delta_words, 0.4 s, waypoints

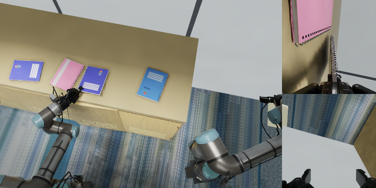R 783 1348 475, -7 88 48, -99 -2 -10, 88. L -361 1297 508, 67 20 71, 5 -97 23, 10. Camera 1753, 0 94 35, 100 0 0

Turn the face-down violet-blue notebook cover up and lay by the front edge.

L down 9 tipnear 7 tipleft 1 open 25
